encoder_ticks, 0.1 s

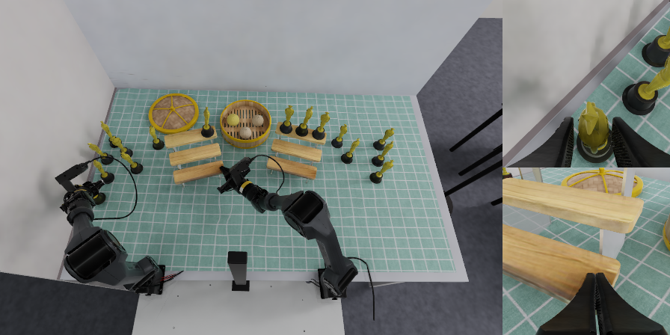R joints 44 123 -59 1 -43 1, 387 81 69, 70 65 -29, 68 -73 -1, 0. L joints 42 84 -42 -1 11 1, 269 561 111, 49 47 -73, 69 -73 0, 30. Camera -89 -18 1022, 46 -1 -89, 2 -100 2
2545,3450,1379,2056,1559,2055,0,2530,3002,1565,2041,2172,2054,30

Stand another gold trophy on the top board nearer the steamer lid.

2542,3464,1390,2050,1586,2062,0,2473,2924,1500,2042,2310,2051,23
